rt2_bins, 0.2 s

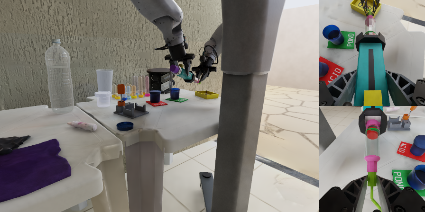R 336 -188 113, -20 72 -66, 97 24 -3, 13. L 297 -23 159, 9 -42 -91, -97 -24 2, 40. Camera -316 613 254, 75 -61 -27, -63 -78 -1

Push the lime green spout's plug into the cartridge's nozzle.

0 129 128 128 128 129 128 120 128 128 128 128 128 128 255
